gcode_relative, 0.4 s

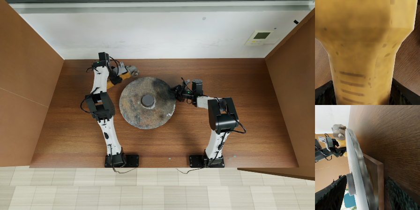R 434 -56 63, 34 87 -37, -14 -34 -93, 61. L 544 320 68, 31 -11 -94, -81 -55 -20, 61. Camera 10 31 897, 37 1 -93, 0 -100 -1

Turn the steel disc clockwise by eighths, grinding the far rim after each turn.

T1 G91 G1 X0.5 Y0.6 Z1.4 A0.2 B-0.3 C0.2 S58.0
T2 G91 G1 X-0.9 Y-1.2 Z-0.1 A-0.3 B0.1 C-0.6 S19.6
